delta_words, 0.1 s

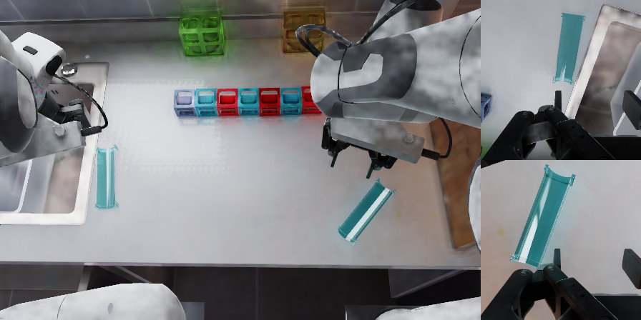R 155 831 317, -13 93 -34, -93 0 36, 64. L -359 721 340, -3 100 5, -97 -1 -25, 64. Camera 912, -6 92 38, 100 7 0

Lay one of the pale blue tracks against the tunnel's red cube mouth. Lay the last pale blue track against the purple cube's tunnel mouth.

R right 19 up 5 near 13 tipnear 2 cw 6 close 1 L right 8 down 39 near 3 tipnear 4 cw 3 tipright 2 close 1
